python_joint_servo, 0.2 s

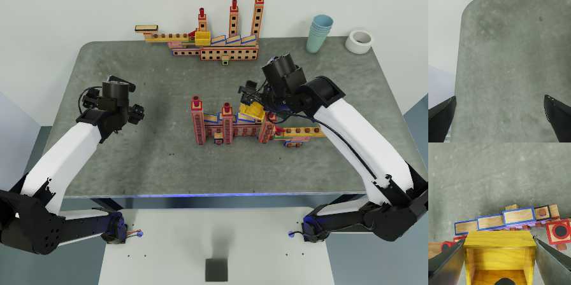R joints 34 77 84 -58 5 46, 309 -123 260, 55 26 -80, -13 -91 -39, 63. L joints -14 72 55 -26 -33 18, 364 315 192, 70 38 -60, -4 -82 -57, 85. Camera -125 -9 823, 48 1 -88, -1 -100 -1
right.servo_j([0.594, 1.347, 1.469, -1.010, 0.093, 0.798])
right.gripper.move(0.063)
left.servo_j([-0.237, 1.260, 0.968, -0.457, -0.572, 0.310])
left.gripper.move(0.085)

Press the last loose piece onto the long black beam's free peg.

right.servo_j([0.592, 1.416, 1.554, -1.033, 0.124, 0.605])
right.gripper.move(0.022)
left.gripper.move(0.086)
